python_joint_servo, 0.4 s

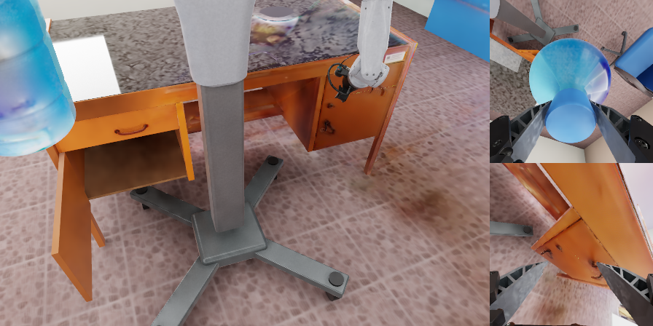R joints -60 -19 -49 -80 45 -30 -61, 125 -512 -81, 71 -22 -67, 40 -66 64, 82. L joints 93 101 11 -111 72 -23 74, -6 497 487, 17 13 -98, -60 80 0, 62. Camera -839 177 596, 69 -21 -69, -29 -96 0
right.servo_j([-1.048, -0.338, -0.853, -1.391, 0.791, -0.530, -1.072])
right.gripper.move(0.082)
left.servo_j([1.615, 1.767, 0.196, -1.933, 1.249, -0.393, 1.299])
left.gripper.move(0.062)

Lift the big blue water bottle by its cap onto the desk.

right.gripper.move(0.083)
left.servo_j([1.534, 1.776, 0.051, -1.915, 1.186, -0.303, 1.294])
left.gripper.move(0.021)
